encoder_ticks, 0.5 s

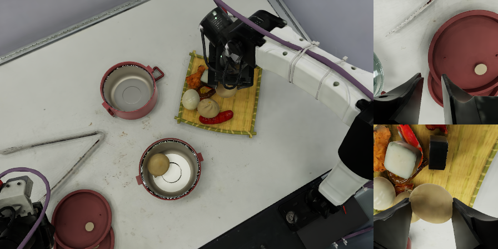R joints 12 108 88 -60 11 43, 367 -239 94, 21 -15 -97, -53 -85 1, 48. L joints 2 75 48 -39 9 17, 263 300 81, 40 -13 -90, -30 -96 1, 24. Camera 158 2 775, 23 -14 -96, -48 -88 1
2180,3279,3049,1363,2173,2536,48,2073,2899,2590,1600,2151,2241,24

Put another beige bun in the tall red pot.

2342,3254,3247,1102,2157,2610,41,2073,2899,2590,1600,2151,2241,24
